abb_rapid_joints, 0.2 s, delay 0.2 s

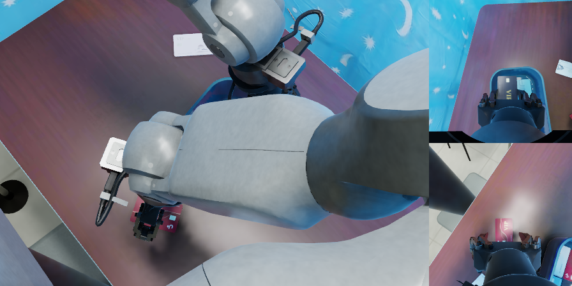R joints 36 78 -115 116 57 -29 -9, 226 -6 47, -10 15 -98, 83 56 0, 84. L joints 141 82 -72 -88 -92 29 0, 472 -59 108, 18 -28 -94, -97 -20 -13, 53. Camera 174 -230 846, 24 29 -93, 76 -65 0
T_ROB_R: MoveAbsJ [36.3,78.5,-114.5,115.9,56.9,-29.3,-9.3], vmax, fine, tool0;
T_ROB_R: g_MoveTo 84.0;
T_ROB_L: MoveAbsJ [141.2,82.4,-72.3,-88.2,-91.7,28.8,0.0], vmax, fine, tool0;
T_ROB_L: g_MoveTo 52.8;

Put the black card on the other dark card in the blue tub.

T_ROB_R: MoveAbsJ [35.4,79.1,-114.9,114.8,56.9,-28.8,-9.0], vmax, fine, tool0;
T_ROB_R: g_MoveTo 84.1;
T_ROB_L: MoveAbsJ [144.3,83.2,-71.5,-85.6,-91.1,27.6,-0.6], vmax, fine, tool0;
T_ROB_L: g_MoveTo 42.1;
